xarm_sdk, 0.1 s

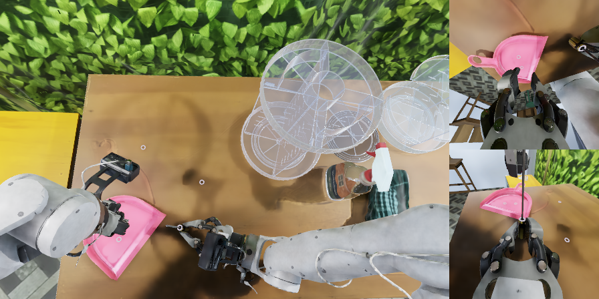R 298 57 60, 31 94 -16, 95 -30 6, 14. L 318 196 116, 0 -6 -100, -42 -91 6, 21. Camera 299 7 720, 29 -7 -96, -1 -100 7
right.set_servo_cartesian([297.7, 56.6, 60.1, 160.2, -80.3, 92.0])
right.set_gripper_position(101)
left.set_servo_cartesian([318.2, 195.7, 116.1, 176.7, -1.3, -24.9])
left.set_gripper_position(148)

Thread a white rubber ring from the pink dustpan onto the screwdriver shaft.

right.set_gripper_position(0)
left.set_servo_cartesian([314.8, 211.3, 70.4, 179.4, 0.1, -24.9])
left.set_gripper_position(149)
